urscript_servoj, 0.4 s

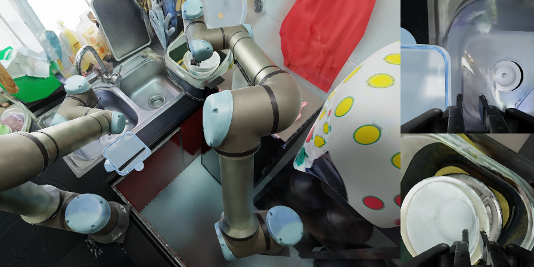R joints 106 -58 73 -118 -96 -64, 699 4 193, 22 -4 -98, -96 17 -22, 18. L joints 84 -90 135 -135 -91 36, 384 396 57, 0 0 -100, 66 75 0, 24. Camera -107 -45 970, 48 2 -88, 6 -100 1
servoj([1.8500, -1.0053, 1.2736, -2.0508, -1.6784, -1.1142]) # right
rq_move(203) # right
servoj([1.4674, -1.5735, 2.3632, -2.3639, -1.5835, 0.6319]) # left
rq_move(185) # left

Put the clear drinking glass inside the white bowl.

servoj([1.8529, -1.0288, 1.2526, -2.0057, -1.6791, -1.1114]) # right
rq_move(168) # right
rq_move(184) # left
